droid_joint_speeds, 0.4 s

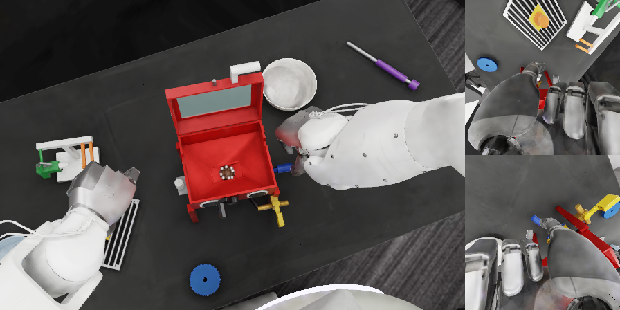R joints 118 -13 -73 101 -32 -14 -21, 438 -163 84, -20 -7 -98, -96 20 18, 28, tips -51 -76 198, -46 -109 197, -24 -75 100, -4 -78 94, 14 -85 84. L joints 127 -48 -63 112 -108 0 -12, 474 175 167, 32 13 -94, 80 -57 19, 32, tips -47 76 198, -46 118 198, -22 76 100, -2 78 94, 15 87 84. Camera 225 53 964, 29 -11 -95, -37 -93 0

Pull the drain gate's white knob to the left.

[0.00, 0.00, 0.00, 0.00, 0.00, 0.00, 0.00, 0.68, 0.000, 0.000, 0.000, 0.000, 0.000, 0.000, 0.000, 0.000, 0.000, 0.000, 0.000, 0.000, 0.000, 0.000, 0.000, -0.03, 0.00, 0.03, -0.01, 0.05, -0.01, 0.00, 0.64, 0.000, 0.000, 0.000, 0.000, 0.000, 0.000, 0.000, 0.000, 0.000, 0.000, 0.000, 0.000, 0.000, 0.000, 0.000]
